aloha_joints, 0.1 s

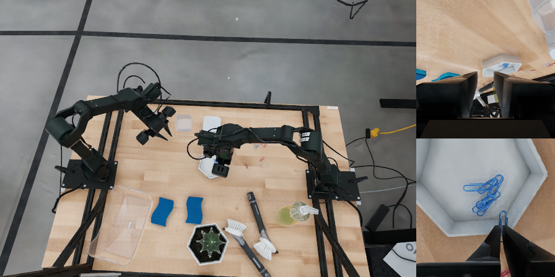R joints -11 126 97 -62 1 3, 80 -53 56, 0 -1 -100, 97 -24 0, 2. L joints 53 93 55 -45 45 93, 152 186 101, -37 -60 -71, 76 -64 15, 19. Camera -253 18 1052, 39 0 -92, 5 -100 2
[0.918, 1.621, 0.961, -0.790, 0.781, 1.621, 0.24, -0.188, 2.191, 1.689, -1.076, 0.015, 0.049, 0.03]

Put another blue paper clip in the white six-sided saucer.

[0.918, 1.621, 0.961, -0.790, 0.781, 1.621, 0.26, -0.177, 2.356, 1.891, -1.113, 0.015, 0.002, 0.00]
